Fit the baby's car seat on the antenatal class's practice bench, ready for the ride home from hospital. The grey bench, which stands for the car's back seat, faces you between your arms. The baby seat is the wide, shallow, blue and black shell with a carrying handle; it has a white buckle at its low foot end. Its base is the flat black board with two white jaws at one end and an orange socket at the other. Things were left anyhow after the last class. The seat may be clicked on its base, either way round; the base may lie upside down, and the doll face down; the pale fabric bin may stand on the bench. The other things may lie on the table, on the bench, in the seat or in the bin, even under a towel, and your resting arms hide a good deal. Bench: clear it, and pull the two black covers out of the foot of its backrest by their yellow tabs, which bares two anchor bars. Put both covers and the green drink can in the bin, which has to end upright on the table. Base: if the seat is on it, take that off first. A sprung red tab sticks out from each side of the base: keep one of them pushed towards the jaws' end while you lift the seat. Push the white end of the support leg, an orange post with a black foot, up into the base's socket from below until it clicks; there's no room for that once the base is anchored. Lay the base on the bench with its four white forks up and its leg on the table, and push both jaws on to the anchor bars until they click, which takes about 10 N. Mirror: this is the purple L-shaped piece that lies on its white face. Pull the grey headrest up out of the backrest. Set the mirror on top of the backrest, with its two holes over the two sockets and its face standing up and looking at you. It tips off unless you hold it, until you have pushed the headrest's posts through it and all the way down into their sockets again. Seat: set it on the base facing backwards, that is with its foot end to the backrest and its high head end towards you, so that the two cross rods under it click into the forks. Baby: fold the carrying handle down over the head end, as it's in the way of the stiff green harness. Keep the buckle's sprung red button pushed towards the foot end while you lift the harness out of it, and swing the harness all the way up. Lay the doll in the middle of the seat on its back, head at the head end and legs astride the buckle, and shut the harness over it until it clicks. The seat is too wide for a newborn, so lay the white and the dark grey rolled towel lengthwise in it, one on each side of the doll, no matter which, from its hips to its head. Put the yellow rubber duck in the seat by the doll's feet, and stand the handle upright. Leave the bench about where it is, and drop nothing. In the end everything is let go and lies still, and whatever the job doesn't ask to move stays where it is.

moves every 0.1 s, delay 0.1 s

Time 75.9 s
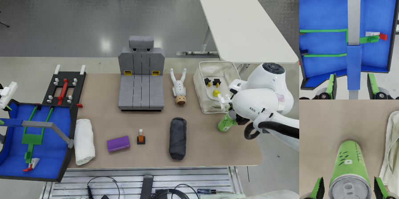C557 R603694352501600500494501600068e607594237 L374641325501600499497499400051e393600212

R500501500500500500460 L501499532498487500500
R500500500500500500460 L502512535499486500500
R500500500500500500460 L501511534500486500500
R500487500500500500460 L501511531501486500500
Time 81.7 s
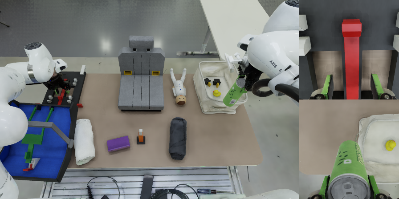C557 R595645365500600500496500600055e605593247 L373723405500600499600500500056e389609298

R505482526499501500490 L500506500501500500460
R508488528 L500502500501500500460
R513495533 L500500499500500500460
R515502533500501500490 L500499499500500500460
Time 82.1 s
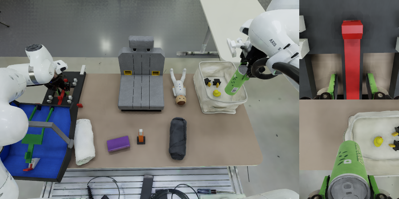C557 R598638376500600500497500600055e602593258 L373724405499600500600501500039e389609298

R517513528 L501500500500500500466
R517518525 L500500500500500500473
R517524520500501500490 L500492500500500500473
R517527517 L500485500500500500473
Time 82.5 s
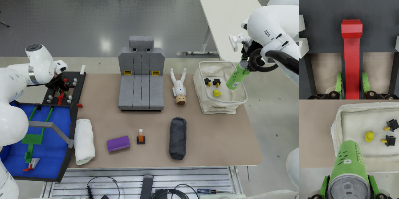C557 R604644386500600499498501600055e601595268 L373724405499600500600501500027e389609298

R515526511 L500471500
R512524508 L500462501
R509519506 L500464500
R511524506500501499490 L500481501
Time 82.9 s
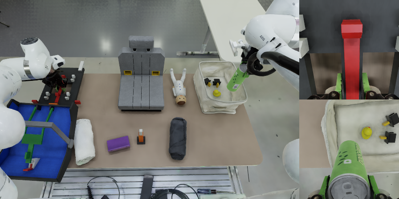C557 R610654390500600499498501600055e601595272 L373713405500600500600500500027e389606295

R513530505 L499496501
R515535504 L499502501
R514535503501501500490 L499499502
R513532501 L500496502
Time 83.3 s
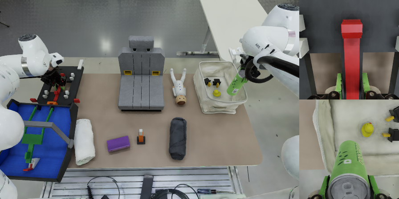C557 R614666392500600499499501600055e602596273 L373711405500600500600500500027e390606294

R512533499 L500498501
R509532499
R507529500
R504521501
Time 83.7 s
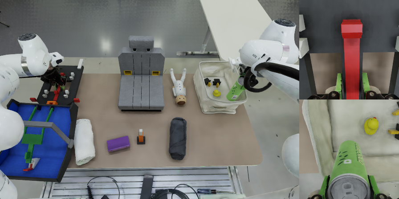C557 R619679391500600499500501600055e602596274 L373711405499600500600501500027e390606293

R503517501
R501515501
R501514501
R501512502
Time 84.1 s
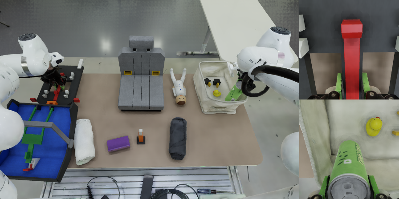C557 R619686391500600499500501600055e602596275 L373711405499600500600501500027e390606293

R501508502
R501508501
R501509501
R501509501
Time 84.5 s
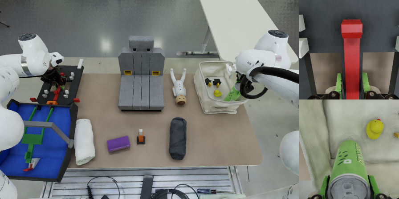C557 R619689391500600499500501600055e602596275 L373711405499600500600501500027e390606293

R502509501
R501505501
R501502501
R501501501
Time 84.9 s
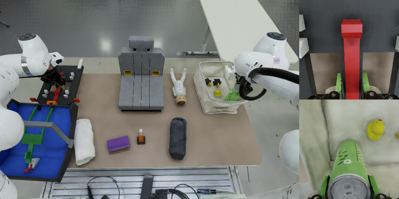C557 R620691391500600500500500600056e602597276 L373711405499600500600501500027e390606294

R501501501
R501501501
R501501501
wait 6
R500501501500501500514 L504492511
R500500500500501500512 L509483522500501500490
R500500500500500500512 L513477529
R499499499499500500506 L514478526
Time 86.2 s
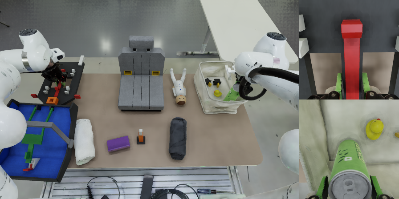C557 R620692392500600500501500600064e602597276 L375706411499600501600501500027e390608296

R499498499 L507488515
R499475499 L511484514
R500453500 L517477517
R492447494499499503500 L529465518
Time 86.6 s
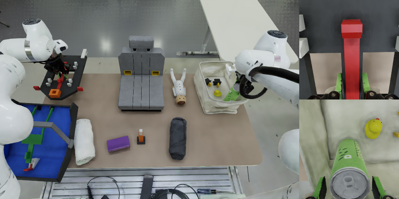C557 R620686392500600500501500600067e602597276 L379699419500600500600500500027e391611301

R484461490498498507500 L533463511
R475488489498497512500 L528470498
R473497489498497514500 L524475491499498500490
R480501490499498510500 L516485490
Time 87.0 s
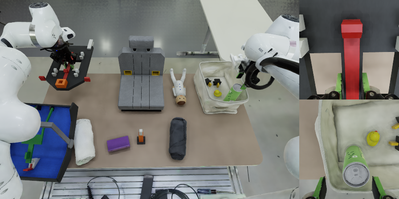C557 R613673388489599497497503600067e603595272 L392686423500600500600500500027e394613303

R478500488499498510500 L517486487500498500490
R470500486498497514500 L519485483500497500490
R465500483497496517500 L522482475500497500490
R468499484498496516500 L522482474500497500490
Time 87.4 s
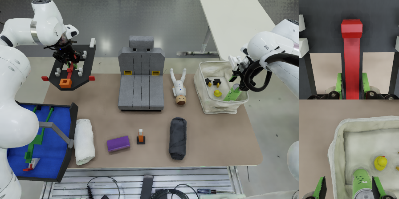C557 R602673383472596493493505600067e603595269 L400679417500600500600500504027e396609298

R468500484498496516500 L519487473500496500490
R467499484498496516500 L518489473500496500490
R468500484498497517500 L519489472500496500490
R467500484498497516500 L518489471500496500490
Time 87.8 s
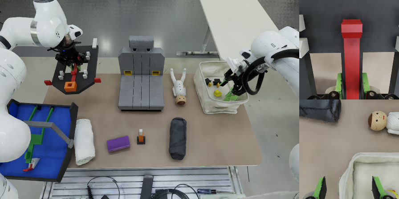C557 R589673376451586487486507599067e604595268 L408673407500600499600500510027e398602288

R467500484498496516500 L517491471500497500490
R467499484498496516500 L517492470500497501490
R467500485498497517500 L518493470500496500490
R468501485498497516500 L518494470500496500490
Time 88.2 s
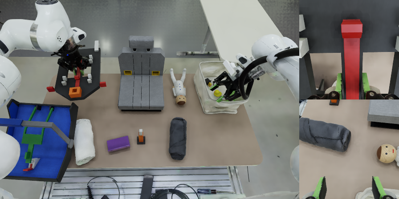C557 R576673369434572481479507598067e604594268 L416669395500600499599501515027e398598278

R467501485498496516500 L517495470501496500490
R467501486498496516500 L517495469501497500490
R468502486498496517500 L519497469500498500490
R469502485498496516500 L519498470500497500490
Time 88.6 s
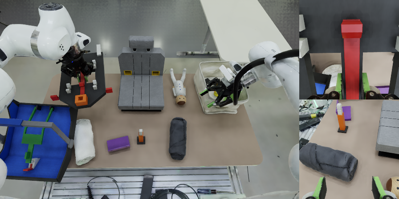C557 R563674362420555474472505596067e603595269 L424666383499600499598501520027e398594267

R468501485498496516500 L520500471
R467501486498497516500 L521500470
R468503486497497516500 L522502471
R468504486498497516500 L522504474
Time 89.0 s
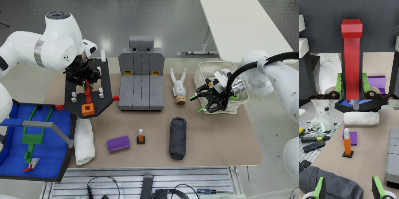C557 R550674356412534468467502594067e602596272 L433666371499600499598501522027e398592258

R481502492499498510500 L524507476500501499490
R494500498500500503500 L526508477
R502496501 L528510480500503499490
R501497500 L528511483500505499490
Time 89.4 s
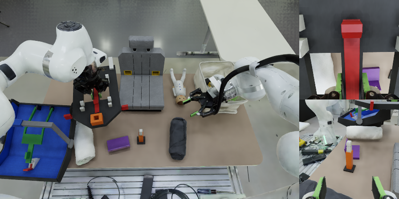C557 R544676353409523466464500593067e601597276 L443669362499600499598501520027e398592252

L530513487500505499490
L530514490500505500490
L532514494500506500490
L532514497500506500490
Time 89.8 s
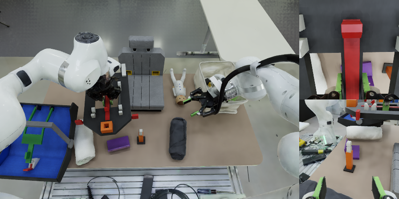C557 R544675353409524466465500593067e601596275 L456674357499600499599501512027e400592253

L531513501500505500490
L531513503500505500490
L532513506500505500490
L532512507500504500490
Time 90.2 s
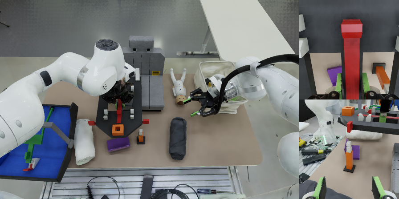C557 R544675353409524466464500593067e601596275 L469680357499600499600501504027e404593259

L532510509
L530509510500502500490
L518505507
L514503506
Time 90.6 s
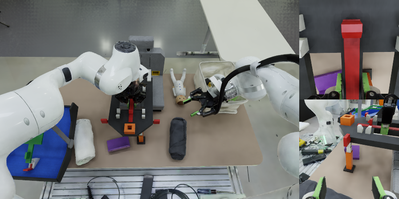C557 R544675353409524466464500593067e601596275 L481684361500600499600500500027e408596269

L514501506
L518503507
L515505506
L505502503
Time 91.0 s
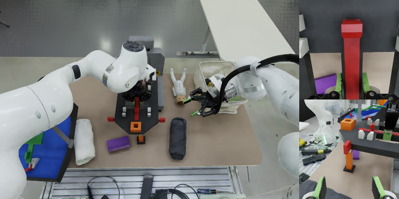C557 R544675353409524466464500593067e601596275 L487686364500600499600500499027e411598274

L503501502
L503503500
L505506501500499500490
L506506502
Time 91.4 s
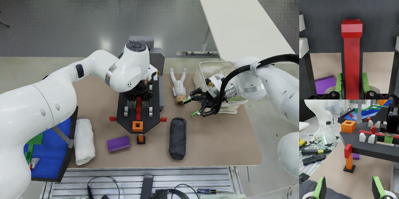C557 R544675353409524466464500593067e601596275 L489687365500600499600500500027e412599276

L505505503
L505505502
L504504501
L502502500
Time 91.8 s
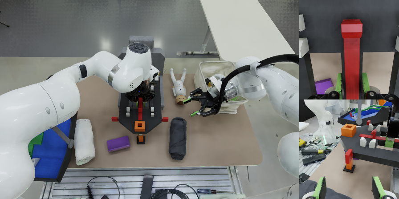C557 R544675353409524466465500593067e601596275 L491689366500600499600500501027e413600277

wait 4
L500503499
L501507500
L501513500
L502515501
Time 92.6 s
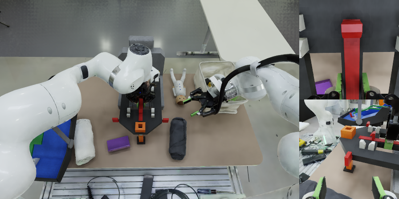C557 R544675353409524466465500593067e601596275 L491691366499600499600501500027e414600278

L501519501
L501520501
L500513500
L500511500
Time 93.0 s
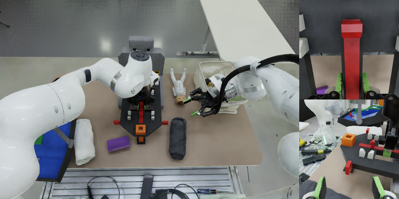C557 R544675353409524466465500593067e601596275 L491699366499600499600501500027e415601280

L500510500
L500514500
L500513500
L500508500
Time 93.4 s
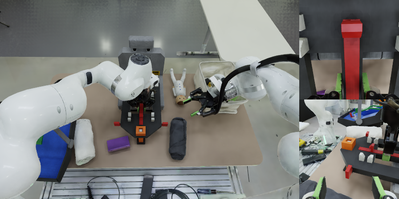C557 R544675353409524466465500593067e601596275 L491702366500600500600500500027e415601280

L500505500
L500505500
L500505500
L500498500
L500490500
L500490500
L501492500
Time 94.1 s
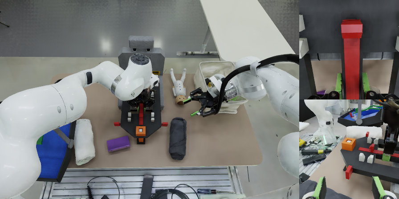C557 R544675353409524466465500593067e601596275 L491701366499600500600501501027e415601280

L500498499
hold
hold
L501498500
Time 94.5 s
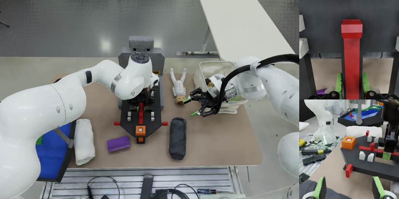C557 R544675353409524466465500593067e601596275 L491700366499600499600501501027e415601280

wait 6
L499503501
L498506502
L498507504
L501507507
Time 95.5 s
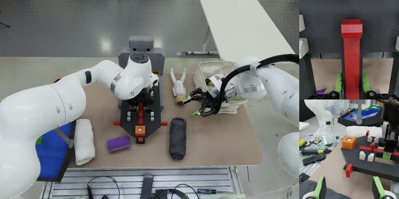C557 R544675353409524466465500593067e601596275 L491701366499600499600501501027e415601280

L502504514
L502502520
L501502523
L500502520
